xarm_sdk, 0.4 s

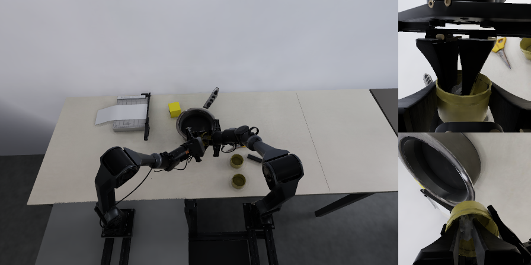R 325 -87 156, 44 63 -64, -85 5 -53, 16. L 323 -82 150, 61 -72 -32, -67 -26 -70, 60. Camera -191 -31 1031, 53 -3 -85, -5 -100 0
right.set_servo_cartesian([325.1, -86.7, 155.6, -140.6, 33.5, -68.8])
right.set_gripper_position(139)
left.set_servo_cartesian([322.6, -82.2, 149.6, -114.5, -40.0, -123.4])
left.set_gripper_position(514)

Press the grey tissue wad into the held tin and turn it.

right.set_servo_cartesian([322.8, -82.9, 149.4, -131.7, -7.9, -27.6])
right.set_gripper_position(0)
left.set_servo_cartesian([322.1, -83.1, 150.7, -113.6, -39.7, -124.9])
left.set_gripper_position(173)
